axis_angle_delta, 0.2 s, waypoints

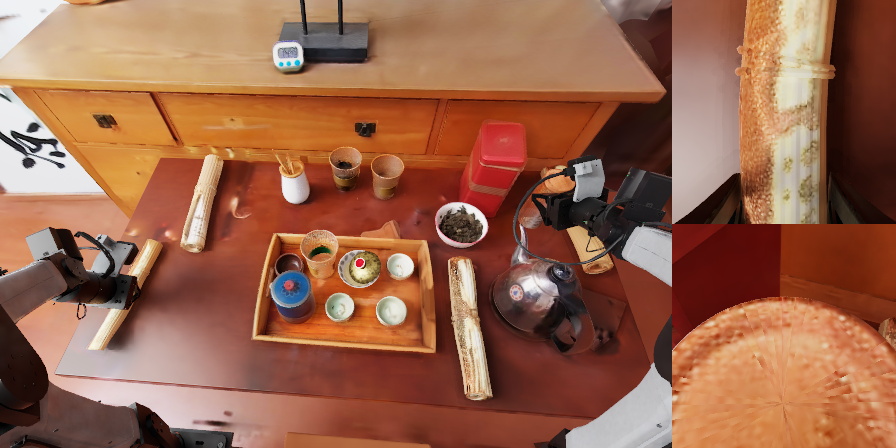R 507 -408 104, 82 24 -51, 30 -95 5, 56. L 283 495 4, 33 10 -94, -3 -99 -12, 42. Camera 13 -1 698, 56 6 -83, 6 -100 -3

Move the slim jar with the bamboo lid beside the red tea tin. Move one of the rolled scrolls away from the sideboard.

right position: -0.9 0.9 -3.1; rotation: 0.58 0.74 0.35 4.4; gripper: 5.2
left position: 0.0 0.0 0.0; gripper: 3.8
